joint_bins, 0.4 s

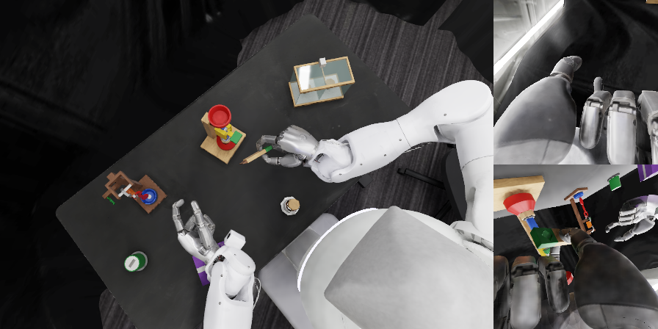R joints 65 -49 -17 103 -97 -55 -30, 453 -69 138, 47 67 -57, -88 34 -34, 9, tips -40 -87 194, -40 -103 194, -22 -77 98, -3 -78 93, 16 -85 82. L joints 22 -57 34 112 3 -44 39, 473 181 225, 75 -60 28, 61 45 -66, 40, tips -51 68 199, -51 116 198, -28 75 100, -8 77 94, 9 86 86. Camera 335 103 996, 14 -13 -98, -69 -72 0

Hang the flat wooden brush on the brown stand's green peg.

115 173 162 105 96 140 113 0 128 128 128 128 128 128 128 128 128 128 128 128 128 128 128 99 169 155 118 104 132 121 115 128 128 128 128 128 128 128 128 128 128 128 128 128 128 128
